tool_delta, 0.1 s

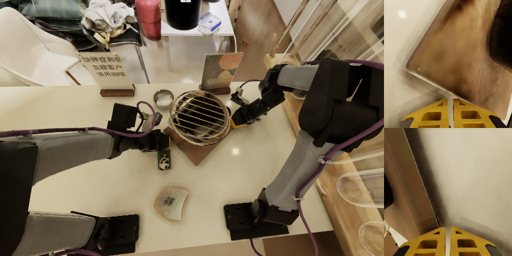R 187 543 265, -64 72 -26, 68 69 25, 0. L -55 547 189, 74 65 18, 67 -73 -12, 0. Camera 563, 5 91 41, 100 -6 0

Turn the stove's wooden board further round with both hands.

R488491501503508507500 L536506499497506496500
